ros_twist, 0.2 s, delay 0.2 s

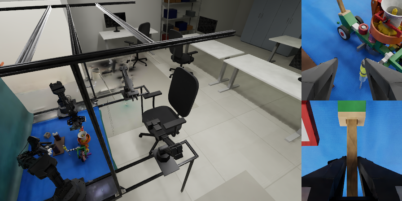R -122 -101 118, -2 -27 -96, 100 -5 -1, 11. L 54 136 231, -63 -63 -45, -71 70 0, 31. Camera -346 1033 1182, -32 -70 -63, -91 42 0

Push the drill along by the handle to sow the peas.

right_twist: {linear: {x: 0.000, y: 0.047, z: 0.000}, angular: {x: 0.00, y: 0.00, z: 0.00}}
right_gripper: {position: 0.000}
left_twist: {linear: {x: 0.000, y: 0.000, z: 0.000}, angular: {x: 0.00, y: 0.00, z: 0.00}}
left_gripper: {position: 0.032}
